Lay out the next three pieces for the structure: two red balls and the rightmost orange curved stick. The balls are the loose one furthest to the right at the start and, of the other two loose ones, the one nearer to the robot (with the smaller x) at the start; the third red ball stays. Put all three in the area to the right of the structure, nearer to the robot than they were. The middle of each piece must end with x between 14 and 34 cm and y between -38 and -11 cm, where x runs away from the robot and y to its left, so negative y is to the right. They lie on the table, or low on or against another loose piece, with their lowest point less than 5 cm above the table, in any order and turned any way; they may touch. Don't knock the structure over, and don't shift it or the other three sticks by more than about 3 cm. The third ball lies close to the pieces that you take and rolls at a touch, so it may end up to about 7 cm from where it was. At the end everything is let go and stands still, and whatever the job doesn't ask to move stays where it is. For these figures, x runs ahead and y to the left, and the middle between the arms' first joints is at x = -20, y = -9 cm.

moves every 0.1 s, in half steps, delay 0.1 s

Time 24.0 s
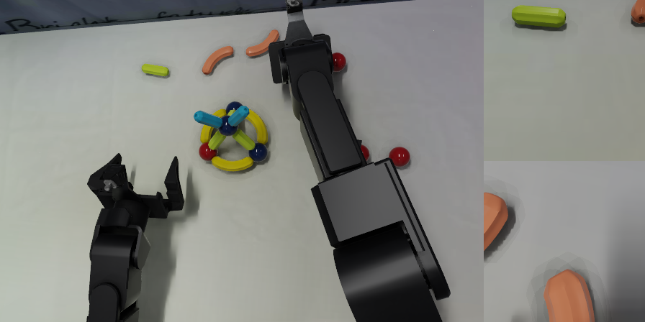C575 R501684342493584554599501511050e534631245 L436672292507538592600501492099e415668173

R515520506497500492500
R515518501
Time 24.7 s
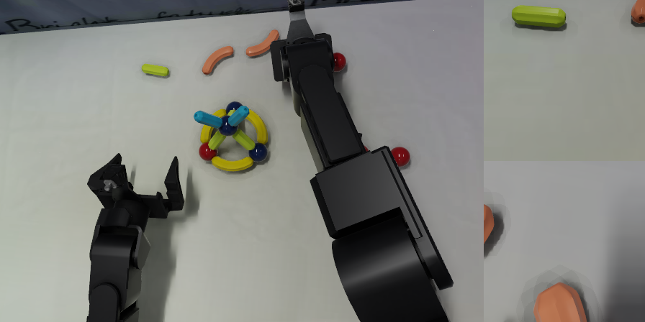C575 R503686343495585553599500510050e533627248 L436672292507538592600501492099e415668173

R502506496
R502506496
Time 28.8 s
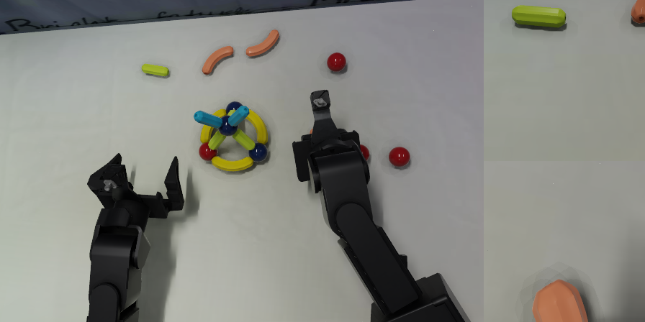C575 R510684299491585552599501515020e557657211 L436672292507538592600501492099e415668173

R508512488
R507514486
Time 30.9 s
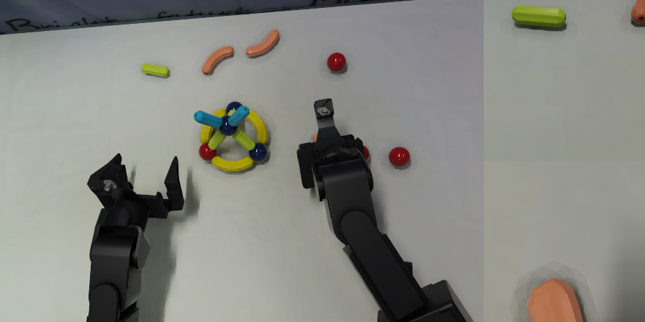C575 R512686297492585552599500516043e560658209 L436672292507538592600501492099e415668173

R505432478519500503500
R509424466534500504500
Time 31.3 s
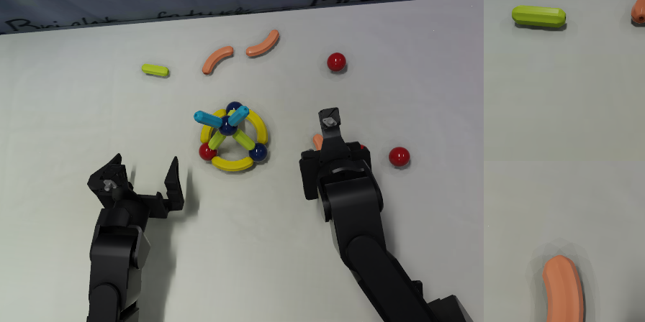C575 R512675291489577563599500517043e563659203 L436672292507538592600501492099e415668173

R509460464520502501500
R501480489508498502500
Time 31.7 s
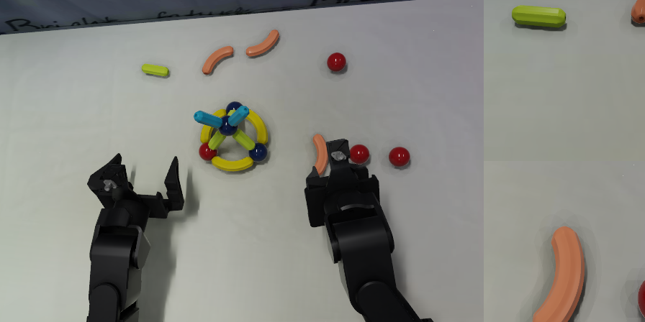C575 R513670284488570570599501517043e566661194 L436672292507538592600501492099e415668173

R504494505
R504494505
R503496504
R503496504
R503496504
R501496503
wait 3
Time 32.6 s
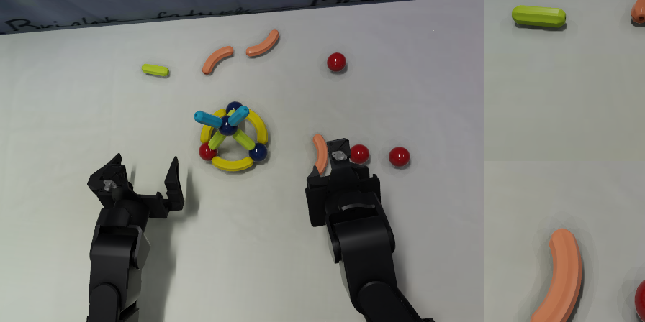C575 R513669284488570571599500517043e566661195 L436672292507538592600501492099e415668173

hold
hold
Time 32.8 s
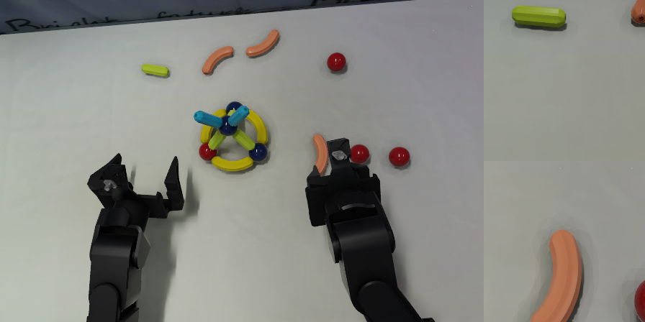C575 R513669285488570571599500517043e566661195 L436672292507538592600501492099e415668173

hold
hold
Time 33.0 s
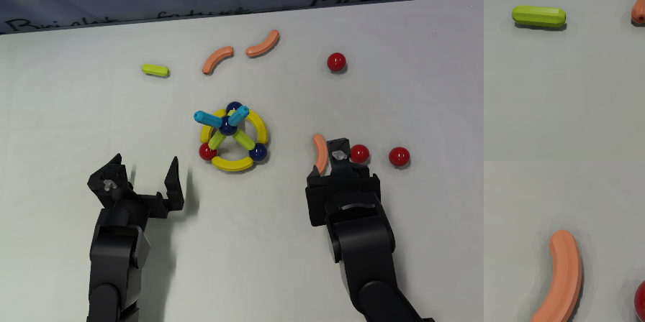C575 R513669285488570571599500517043e566661195 L436672292507538592600501492099e415668173

hold
hold
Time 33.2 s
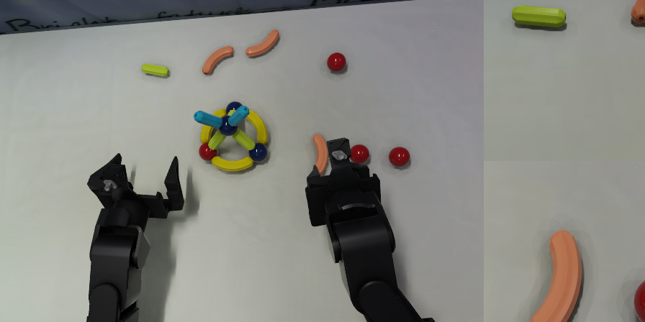C575 R513669285488570571599500517043e566661195 L436672292507538592600501492099e415668173

hold
hold
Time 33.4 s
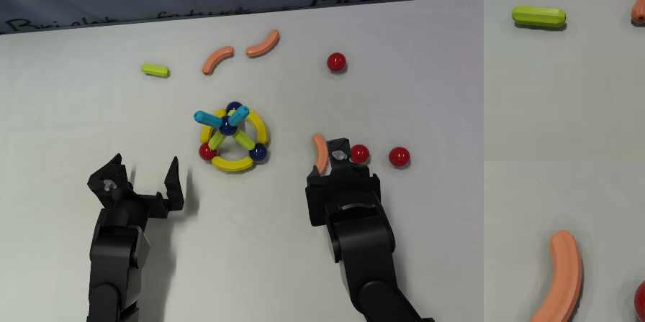C575 R513669285488570571599500517043e566661195 L436672292507538592600501492099e415668173

hold
hold
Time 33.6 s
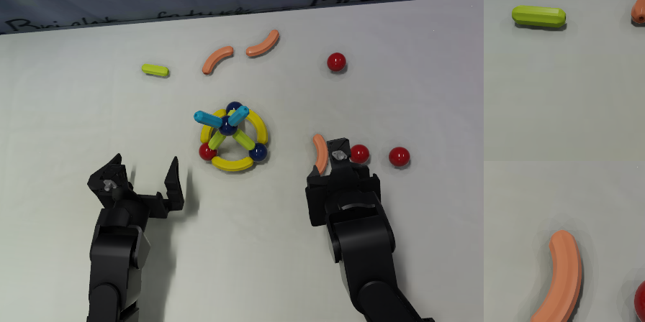C575 R513669285488570571599500517043e566661195 L436672292507538592600501492099e415668173

hold
hold
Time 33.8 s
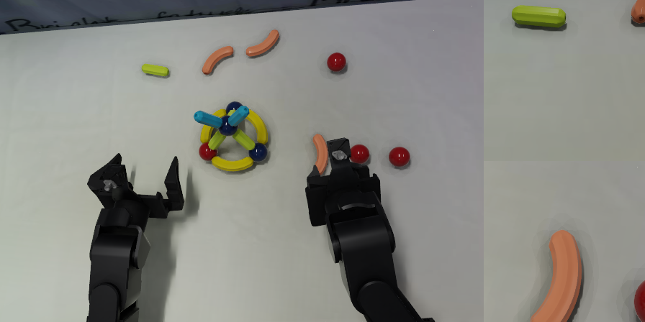C575 R513669285488570571599500517043e566661195 L436672292507538592600501492099e415668173

done
